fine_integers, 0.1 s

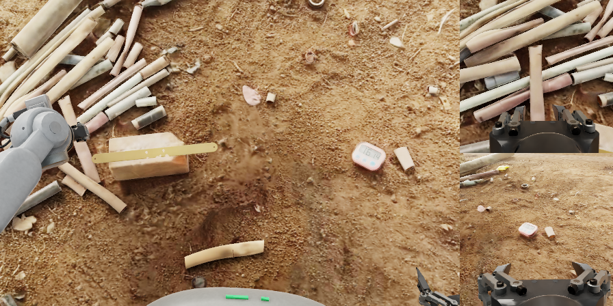R 289 -354 215, 77 18 -61, 23 -97 1, 97. L 507 438 92, 31 13 -94, 46 -89 2, 44. Camera 125 35 1239, 32 3 -95, 11 -99 0
28870,-35365,21458,-27113,-3237,-13422,9660,50713,43753,9238,-29518,-7298,-5148,4412

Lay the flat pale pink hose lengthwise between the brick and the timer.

28870,-35365,21458,-27113,-3237,-13422,9660,50512,43910,6160,-29518,-7475,-5409,4662
